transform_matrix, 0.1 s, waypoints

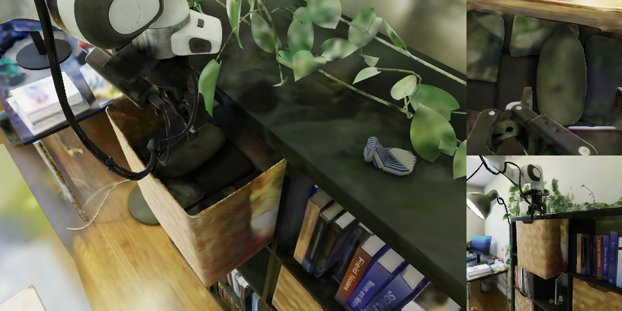R 530 119 326, 0 0 -100, -6 100 0, 87. Camera 305 -297 778, 43 49 -76, 75 -66 0
matrix: -0.998 -0.059 0.001 0.530 -0.059 0.998 -0.001 0.119 -0.001 -0.001 -1.000 0.326; gripper: 0.087

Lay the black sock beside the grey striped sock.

matrix: -0.998 -0.057 0.004 0.530 -0.057 0.998 0.000 0.118 -0.004 0.000 -1.000 0.301; gripper: 0.088
